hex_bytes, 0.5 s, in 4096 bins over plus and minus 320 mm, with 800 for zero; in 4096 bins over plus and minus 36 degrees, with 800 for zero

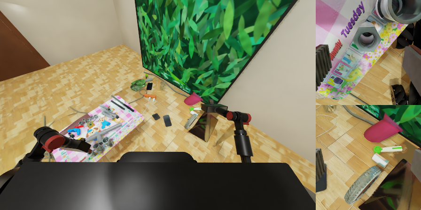R 406 652 509, 2 64 76, 100 -2 -1, 70. L -458 687 161, 0 100 1, 99 0 -11, 59. Base. Camera 811, 1 79 61, 100 -1 0

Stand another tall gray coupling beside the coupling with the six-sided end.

8008008008008008000008786C884A8A779E6612BC800800800
